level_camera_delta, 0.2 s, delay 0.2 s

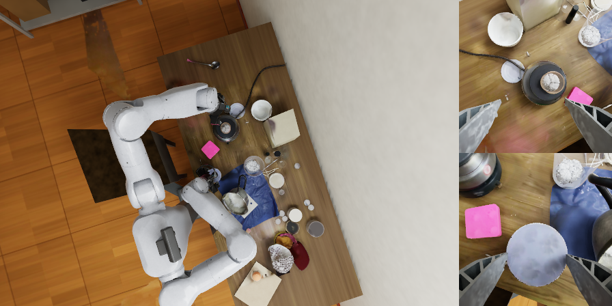R -86 1326 -51, 28 94 20, 58 0 -81, 68. L -44 1206 253, 25 97 -4, -15 0 -99, 81. Camera 1450, 0 100 5, 100 0 0

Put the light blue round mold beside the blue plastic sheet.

R489558512500499500489 L500500500500500500501
